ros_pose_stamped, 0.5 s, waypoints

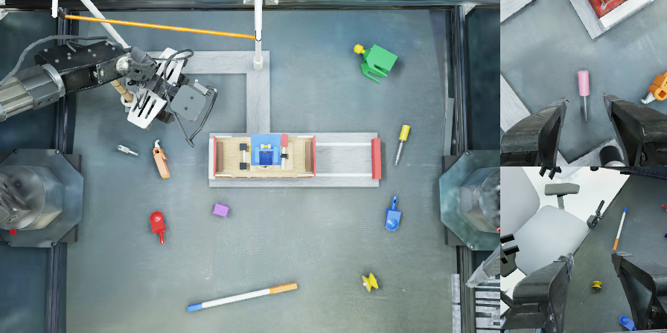R -120 -280 349, -55 70 -46, 82 56 -12, 38. L 187 163 61, -14 -29 -95, -88 47 -2, 35. Camera -3 4 857, 8 2 -100, 1 -100 -2
right_pose: {position: {x: -0.1203, y: -0.2799, z: 0.3487}, orientation: {x: -0.425, y: -0.740, z: -0.194, w: 0.484}}
right_gripper: {position: 0.0384}
left_pose: {position: {x: 0.1869, y: 0.1629, z: 0.0608}, orientation: {x: 0.507, y: -0.847, z: 0.090, w: 0.134}}
left_gripper: {position: 0.0351}

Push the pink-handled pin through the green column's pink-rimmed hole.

right_pose: {position: {x: -0.1207, y: -0.2801, z: 0.3486}, orientation: {x: -0.423, y: -0.741, z: -0.194, w: 0.484}}
right_gripper: {position: 0.0383}
left_pose: {position: {x: 0.1838, y: 0.1628, z: 0.0512}, orientation: {x: 0.512, y: -0.844, z: 0.079, w: 0.139}}
left_gripper: {position: 0.0347}
